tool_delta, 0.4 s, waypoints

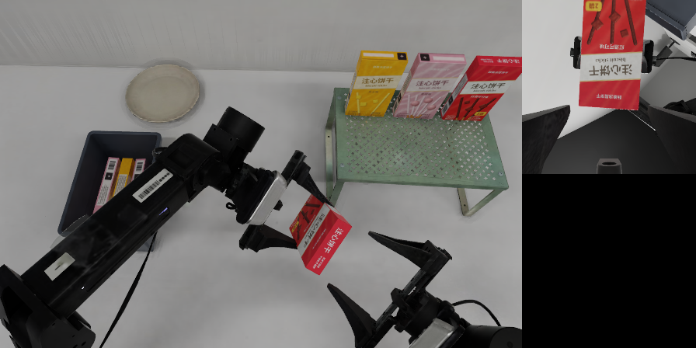R 123 505 138, -79 -15 59, -57 55 -62, 88. L 77 549 211, 85 38 -37, 53 -51 68, 73. Camera 784, -1 88 48, 100 1 0

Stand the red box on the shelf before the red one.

R499499500500500500500 L489503513505493508494
